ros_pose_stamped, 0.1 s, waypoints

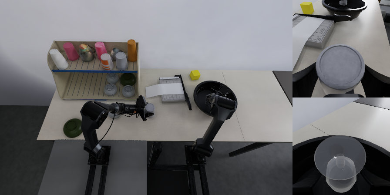R 412 -564 83, 54 -66 -52, -78 -63 -1, 48. L 276 -16 107, 25 -81 -53, -96 -28 -2, 71. Camera -181 33 1017, 52 -2 -86, -1 -100 2
right_pose: {position: {x: 0.4116, y: -0.5642, z: 0.0830}, orientation: {x: 0.787, y: -0.379, z: 0.442, w: 0.206}}
right_gripper: {position: 0.0477}
left_pose: {position: {x: 0.2755, y: -0.0159, z: 0.1070}, orientation: {x: 0.696, y: -0.528, z: 0.393, w: 0.287}}
left_gripper: {position: 0.0711}

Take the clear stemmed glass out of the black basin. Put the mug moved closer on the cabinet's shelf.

right_pose: {position: {x: 0.4131, y: -0.5449, z: 0.0904}, orientation: {x: 0.789, y: -0.374, z: 0.441, w: 0.208}}
right_gripper: {position: 0.0039}
left_pose: {position: {x: 0.2849, y: 0.0005, z: 0.1156}, orientation: {x: 0.696, y: -0.527, z: 0.393, w: 0.290}}
left_gripper: {position: 0.0297}
